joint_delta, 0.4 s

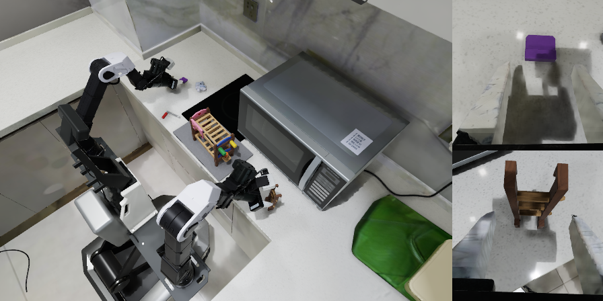R joints 9 105 -40 -17 -29 28, 379 -348 115, 66 -39 -64, -51 -86 0, 69. L joints 5 139 -64 -38 3 -6, 528 408 38, 81 16 -56, 20 -98 0, 54. Camera 37 -514 989, 35 39 -85, 74 -67 0

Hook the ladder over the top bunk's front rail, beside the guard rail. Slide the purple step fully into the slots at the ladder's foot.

R497520507472501494501 L500511491498499502501
